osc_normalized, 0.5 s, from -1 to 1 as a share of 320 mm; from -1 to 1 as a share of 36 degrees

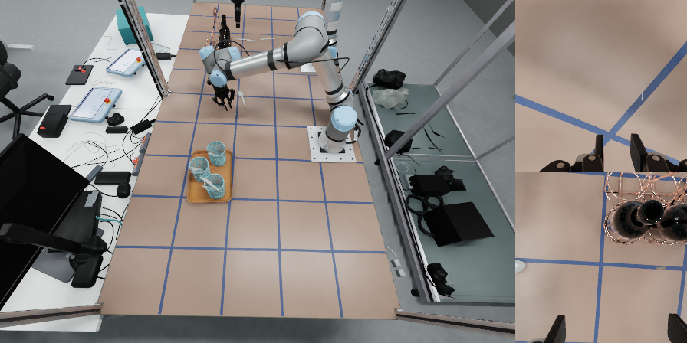R 556 -245 325, 3 -4 -100, 7 -100 4, 88. L 596 186 82, -29 26 -92, -83 -55 11, 27. Camera 449 1137 1026, -3 -49 -87, -100 -1 4

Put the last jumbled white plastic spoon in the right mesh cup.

[0.000, 0.000, 0.000, 0.000, 0.000, 0.000, -1.00, -0.144, -0.296, -0.093, 0.232, -0.019, -0.298, 0.39]
